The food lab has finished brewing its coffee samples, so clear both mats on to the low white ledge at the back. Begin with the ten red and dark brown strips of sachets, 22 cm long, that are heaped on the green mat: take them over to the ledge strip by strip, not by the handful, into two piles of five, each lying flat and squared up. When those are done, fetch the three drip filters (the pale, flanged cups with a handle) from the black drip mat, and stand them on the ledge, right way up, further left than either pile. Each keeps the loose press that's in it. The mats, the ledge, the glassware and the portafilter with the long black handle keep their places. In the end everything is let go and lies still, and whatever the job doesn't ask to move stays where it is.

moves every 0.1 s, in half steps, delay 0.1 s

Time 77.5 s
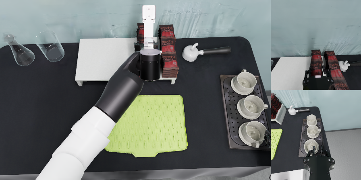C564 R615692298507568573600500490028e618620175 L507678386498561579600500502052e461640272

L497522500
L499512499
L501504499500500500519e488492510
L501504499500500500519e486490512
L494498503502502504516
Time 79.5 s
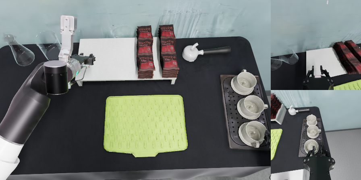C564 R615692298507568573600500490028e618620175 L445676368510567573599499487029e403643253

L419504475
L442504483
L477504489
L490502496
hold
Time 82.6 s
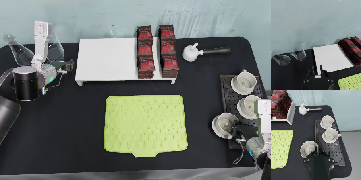C564 R584696312503571571600498498005e621631200 L433676365511568573599500486029e393638246

R359470562507484504496
R359468562506484506496
R363474557504486504496
R363474557504486504496
R361476556504484504496
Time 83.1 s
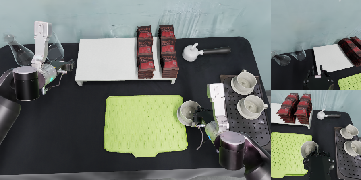C564 R550693324493570571599499511005e606653217 L433676365511568573599500486029e393638246

R363476554504484504496
R363478552503484503496
R364478550503484503496
R364478550503486503496
R366480552503486500496
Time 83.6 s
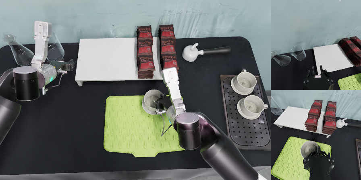C564 R517691336482569570597500525005e585661237 L433676365511568573599500486029e393638246

R364480550501484501496
R370478561503486503496
R377478571504488501496
R395480590503488500496e423436593
R408480606501490501496e427418594
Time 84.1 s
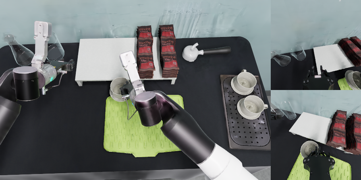C564 R485689351472569567593501537005e564655256 L433676365511568573599500486029e393638246

R444478620504494498496
R462480618504494498496
R484484592
R497484567
R497488533
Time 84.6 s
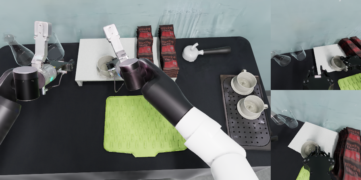C564 R477688375470569566591501541005e550639271 L433676365511568573599500486029e393638246

R500490511
R497494503
R499494501
R499494501
R497494503
R499496501
hold
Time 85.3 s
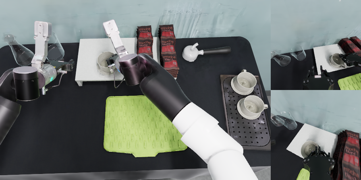C564 R477687377470568567591500541005e548636272 L433676365511568573599500486029e393638246

hold
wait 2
R499510501
R499522501
R501522499
R500514497
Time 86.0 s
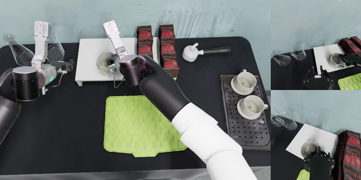C564 R476689377470568567591500541005e547636272 L433676365511568573599500486029e393638246

R499508499499498499521
R499506499499498499521
R500502500500500500516
R501504499e506492506 Le494490503
R501490499e510488507 Le494490503
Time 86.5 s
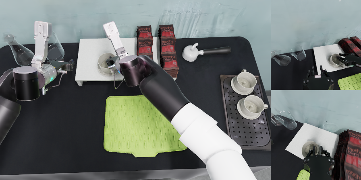C564 R476690377469568566591501541024e548636272 L434677364511568572599499485029e393638246

R506468503 L494496503
R504438493
R511418483
R530432460
R546456437
